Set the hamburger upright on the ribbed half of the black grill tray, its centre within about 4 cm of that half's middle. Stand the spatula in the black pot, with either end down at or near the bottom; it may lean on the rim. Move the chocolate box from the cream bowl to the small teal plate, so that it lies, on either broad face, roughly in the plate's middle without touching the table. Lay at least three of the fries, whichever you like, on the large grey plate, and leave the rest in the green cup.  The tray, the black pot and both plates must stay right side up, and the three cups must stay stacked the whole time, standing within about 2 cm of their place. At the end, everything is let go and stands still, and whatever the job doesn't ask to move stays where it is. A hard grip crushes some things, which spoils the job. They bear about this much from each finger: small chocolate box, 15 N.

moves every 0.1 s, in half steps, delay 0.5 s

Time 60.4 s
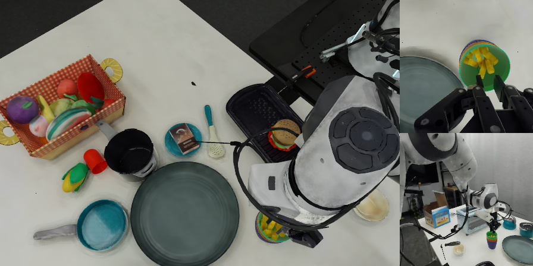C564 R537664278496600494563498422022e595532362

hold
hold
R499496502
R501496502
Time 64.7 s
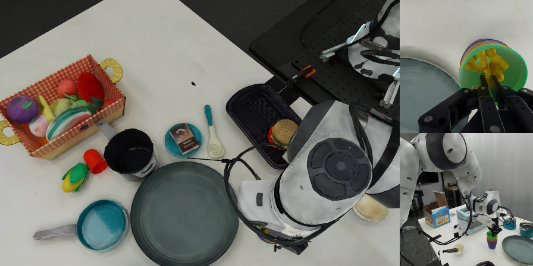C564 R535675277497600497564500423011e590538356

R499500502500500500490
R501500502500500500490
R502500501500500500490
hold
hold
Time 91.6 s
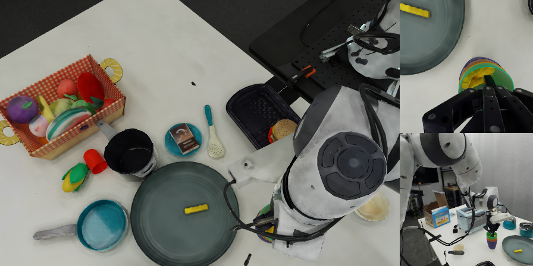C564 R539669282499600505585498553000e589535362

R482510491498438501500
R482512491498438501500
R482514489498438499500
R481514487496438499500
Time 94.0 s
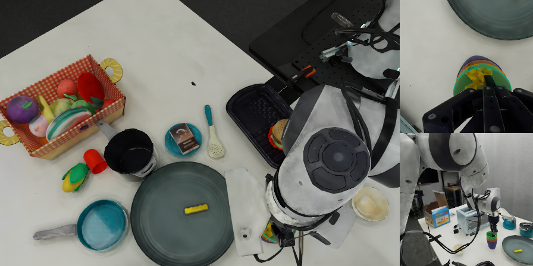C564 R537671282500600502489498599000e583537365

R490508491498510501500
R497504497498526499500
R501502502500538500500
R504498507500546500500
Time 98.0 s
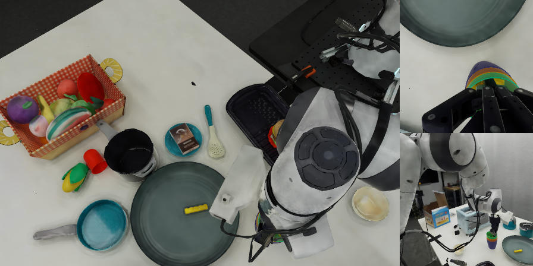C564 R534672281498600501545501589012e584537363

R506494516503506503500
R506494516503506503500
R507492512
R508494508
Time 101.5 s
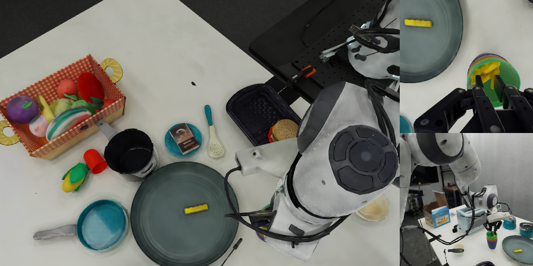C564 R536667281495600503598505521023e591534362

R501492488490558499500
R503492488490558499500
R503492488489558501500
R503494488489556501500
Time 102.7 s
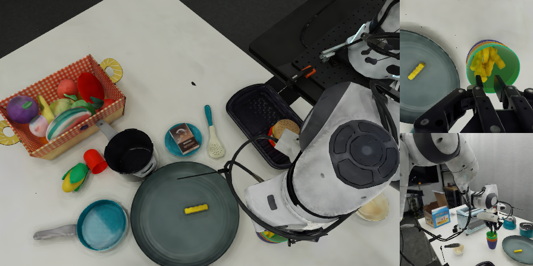C564 R535665278494600498581504441023e594534360

R509496498494520500500
R509496498494512498500
R508496500496506499500
R506496502496506499500
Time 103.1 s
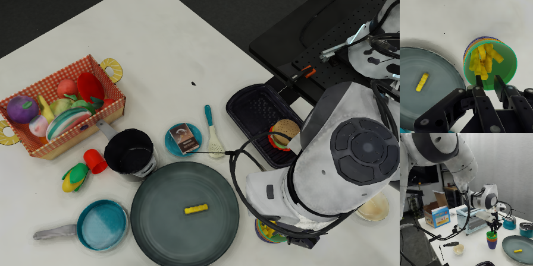C564 R535665278493600497566502425023e595533360

R506496500496504499500
R508496500
R508496500
R506498500
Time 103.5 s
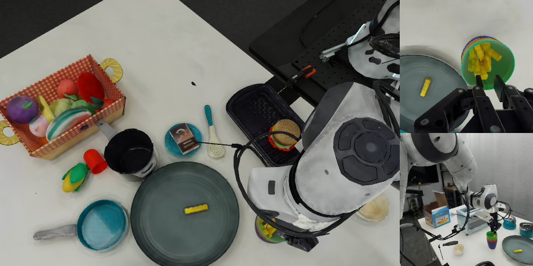C564 R535665277493600496561501421023e595533360

hold
hold
hold
hold
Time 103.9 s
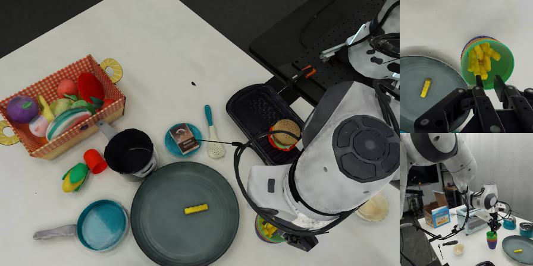C564 R535665277493600495559500420023e596533360

hold
R498506501500506500509
R498514501499512502509
R499526504499524502507
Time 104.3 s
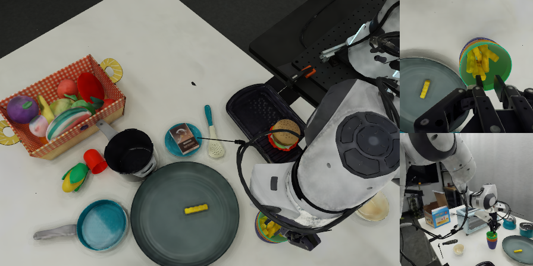C564 R536664278493600495559500419023e596533360

R499534504499532502500
R499534502499528502500
R498532501499522502500
R494528498501518502500
R494522498501512502500
R493516496501508502500
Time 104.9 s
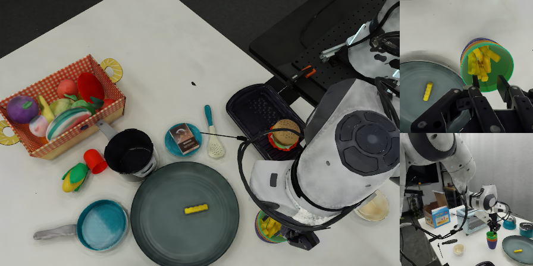C564 R536666279493600495551499414032e596533360

R493512496
R493512496
R493516496
R493520496
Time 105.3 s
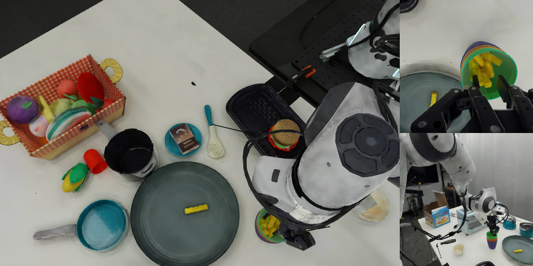C564 R537669279492600495542499409032e597533359

R493524496
R493528496
R493524496
R491522494
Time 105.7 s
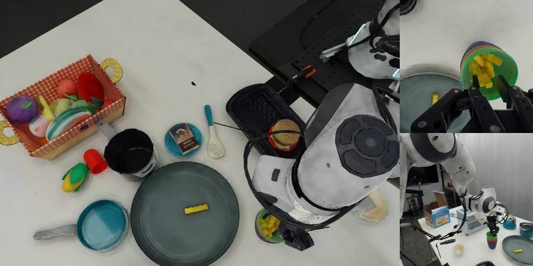C564 R536669279492600495541499409032e596534358

R491520494
R491516494
R491512494
R491510494
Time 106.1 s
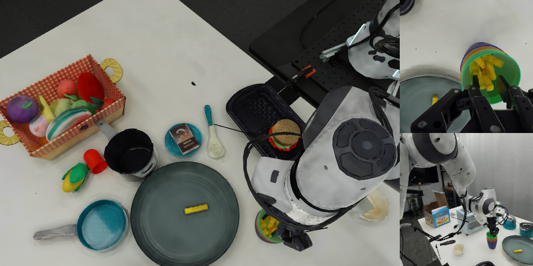C564 R536671279492600495541499409032e596534357

R491508494
R491506494
R491504494
R493502494
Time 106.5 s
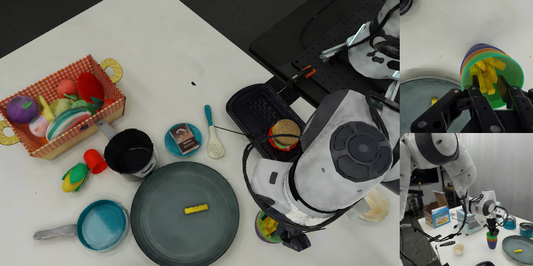C564 R537673280492600495541499409032e595535357

R495502497
hold
hold
hold
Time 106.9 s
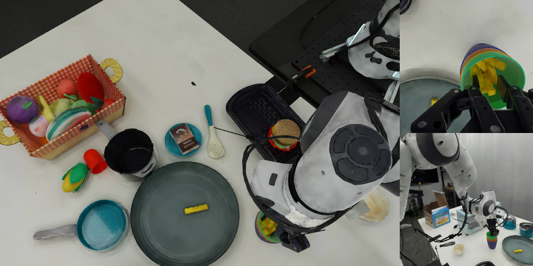C564 R536674279491599495541499409032e595536356

hold
hold
hold
hold
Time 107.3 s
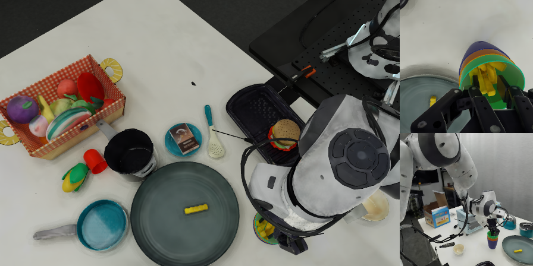C564 R535674278490599495541500409032e595536355

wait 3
R503498503503498495500
R503496503504496493500
R504494501505496491500
R503494497503494488500
R503496497501496490500
R503498495498496491500
R504500493496498491500
R506502493496498493500
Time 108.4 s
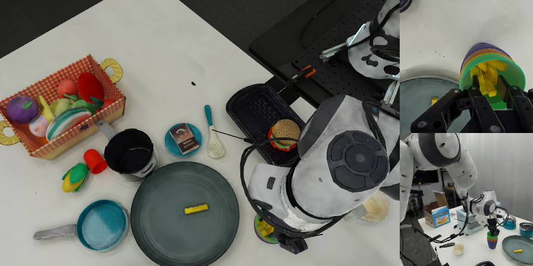C564 R535674279492600498541501409032e594536355

R506502493496498493500
R503502495497498495500
R501502496
hold
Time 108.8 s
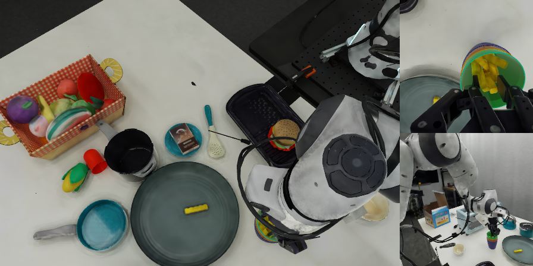C564 R535673280493600500542503409032e594536355

hold
hold
hold
hold
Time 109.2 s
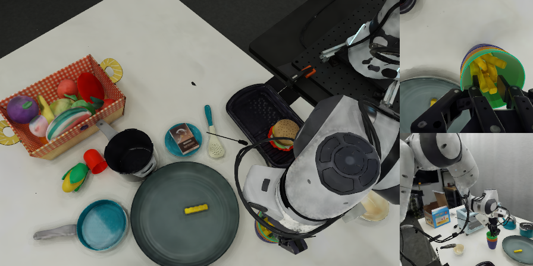C564 R536674279496600498543500410032e593537356

R501500498496498507500
R499500498494496515500
R501500498494496515500
R503502503497498512500
R500500506501500504495
R494498507504500499495
R494498507
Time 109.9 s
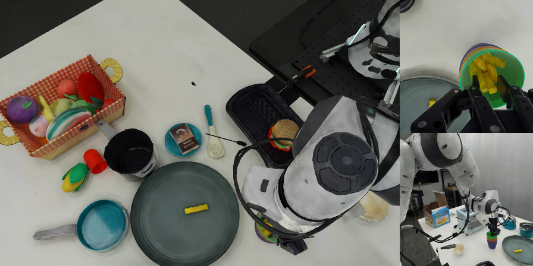C564 R535673278496600497543499410032e593537356

R492498506
R493498504
R495500503
R495500503500500500494
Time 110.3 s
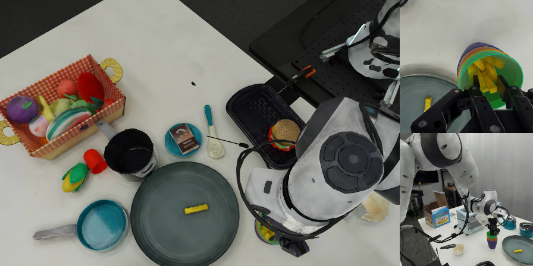C564 R536674278495600496545499410026e593537355

R495500503500500500494
R497500503
hold
hold
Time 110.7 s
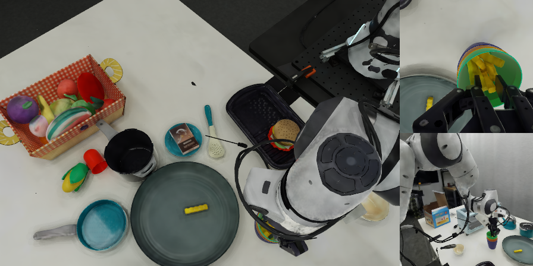C564 R536674278495600497544500410026e593537355

hold
hold
hold
hold
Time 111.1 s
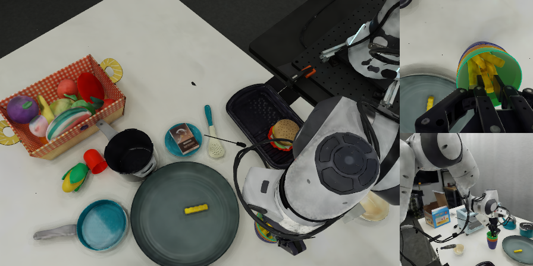C564 R535674278495600497544500410020e593537356

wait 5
R500498500
R502496501
R502492501
R504488501
R504486501
R504484501
R504484501
R504484501
R504486501
R504486501
R504488501
R504490501
R504494501
R504500501
R503502503
R505504503
R503504503
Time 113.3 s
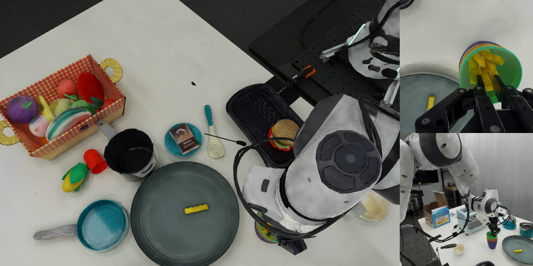C564 R535672278495600497544500410020e593536356

hold
hold
hold
hold
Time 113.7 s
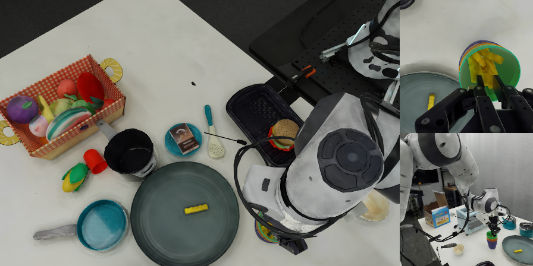C564 R535671278495600497544500410020e594536356

R501490498499496502500
R501482498499492502500
R501476498500478500500
R502474499500464500500
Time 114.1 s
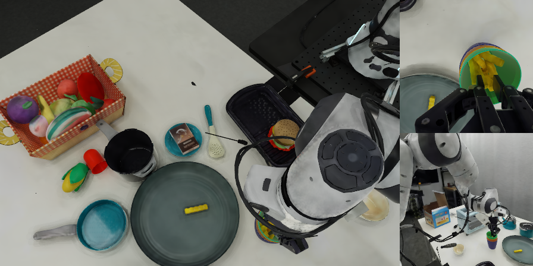C564 R536672279496600498545500411020e594536357

R504476501502454499500
R505478503502452499500
R503484505502460499500
R500488506502470499500
R498494506502482499500
R496496507502490499500
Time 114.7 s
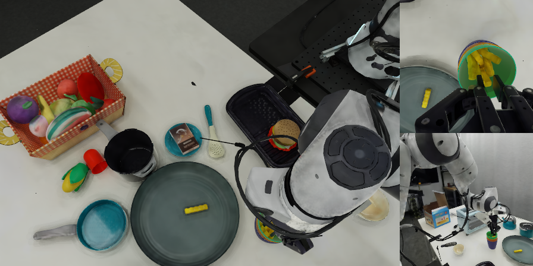C564 R536668277495600496557500418020e595535358

R496498507
R497498505
R497498505
R497498505
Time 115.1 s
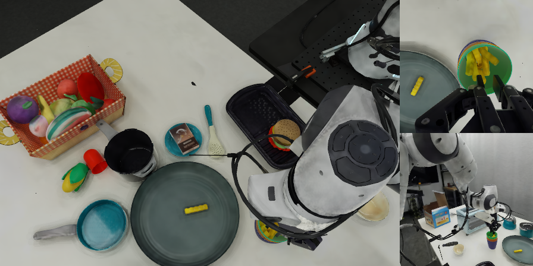C564 R537666277496600496571500429020e595534359

R495498505
R495498503
R496500501
hold
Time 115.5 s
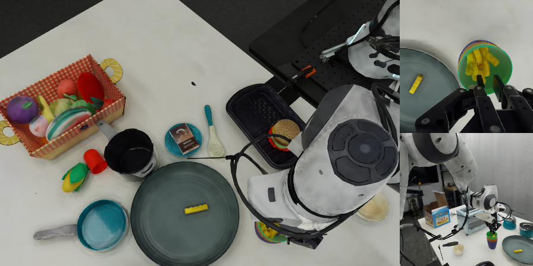C564 R537666277496600496572500431020e595534360

hold
hold
hold
R496500499
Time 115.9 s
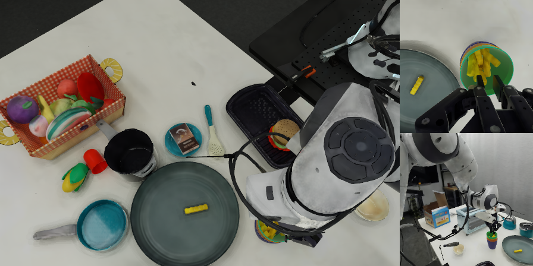C564 R537666278497600496572499431020e594533360

hold
hold
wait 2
R497506497501498502500
R497510497505496505500
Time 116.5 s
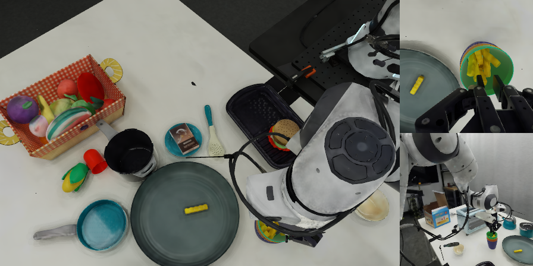C564 R537666278497600497573500431020e594533360

R497520495510492511500
R498528493511490513500
R501528490510492511500
R499528487508494508500
R497524489506494508500
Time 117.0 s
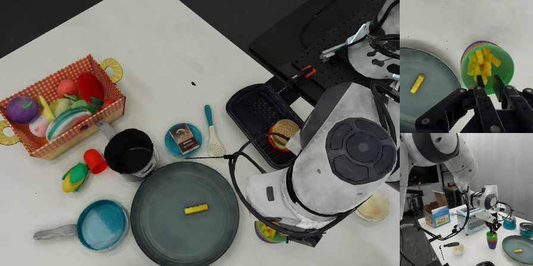C564 R536666278496600497574501432020e594534360

R494518490505498505500
R496514491
R496510491
R498510491
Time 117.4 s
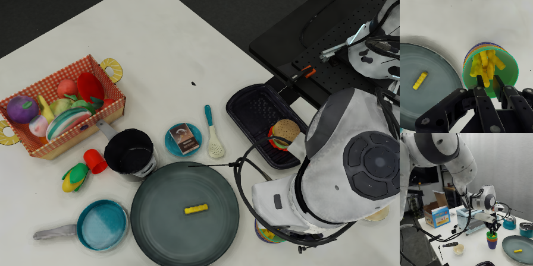C564 R537668278491600502577508437020e595534358

R498512493
R500512494
R499514496
R499514498
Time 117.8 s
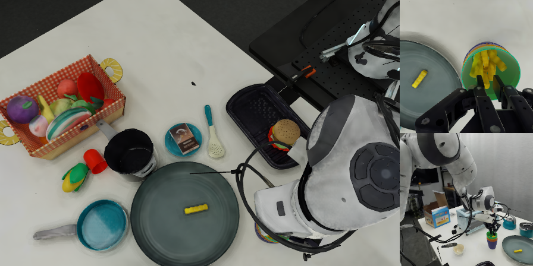C564 R536669278489599503578511438020e594535357

R497516497
R497516497
R497516495
R498514493
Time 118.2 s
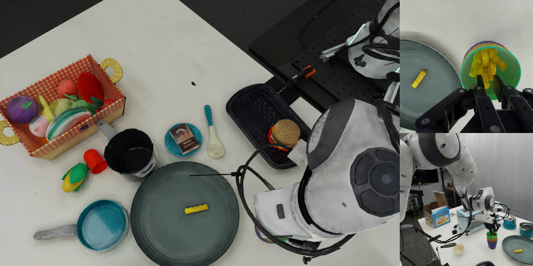C564 R536670277489599504578511438020e594536356

R498510493
R498506493
R498504493
R498504493
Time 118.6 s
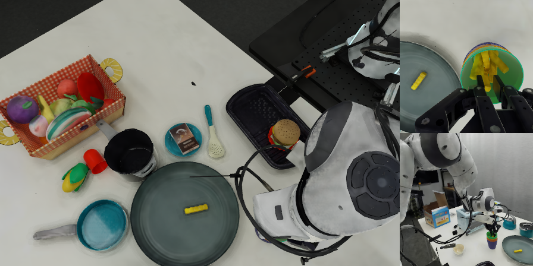C564 R536672278489599505577512438020e594537355

R498504493
R498504493
R499504496
hold
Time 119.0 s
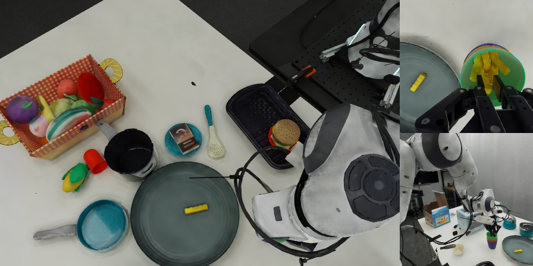C564 R536673278489599505577512438020e594537355

hold
hold
hold
R502500501500500500479
R502500501500500500479
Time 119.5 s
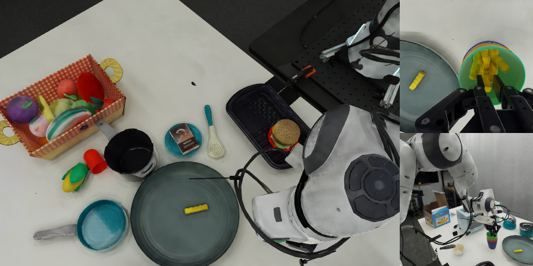C564 R536673277488599504577512438020e594537354

R502500501500500500482
R501500502500500500491
R501500502500500500491
R501500502500500500491
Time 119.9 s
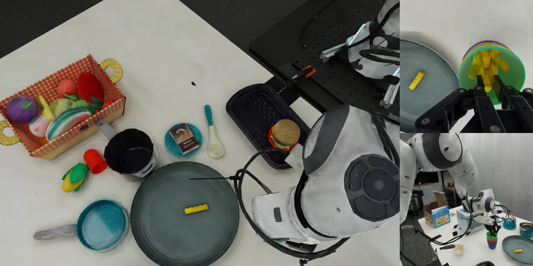C564 R535673277488599504577512438018e594538354

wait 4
R501496502498498501491
R500492500496498501491
R501486502494498500491
R501480502492498500491
R503478505492498500491
R502474507490498499491
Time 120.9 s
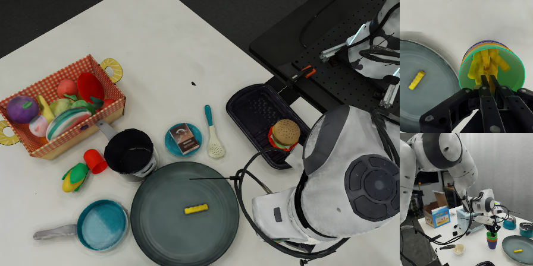C564 R535673277488599504577512438009e594538354

R504476509492500498491
R503480511
R504484509
R504486507
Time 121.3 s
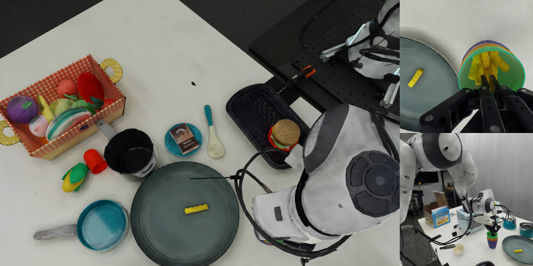C564 R535673276487599501577511438009e594537355

R504486507
R507488506
R507490504
R506496502
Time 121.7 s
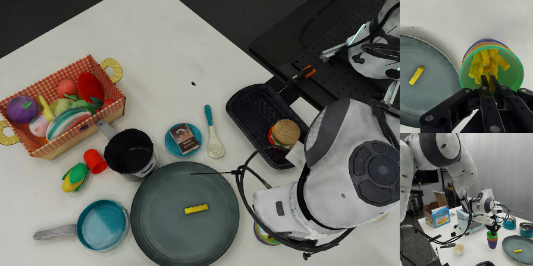C564 R535672276486599499577510437009e594536356

R504500499
hold
hold
hold
